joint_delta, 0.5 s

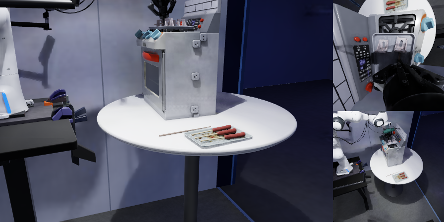R joints 4 8 -2 -103 -2 124 -79, 655 21 406, 19 -2 -98, -97 12 -19, 5. Camera 134 -1094 367, 41 86 -29, 90 -43 0

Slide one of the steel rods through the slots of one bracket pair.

R496497497496502502493495
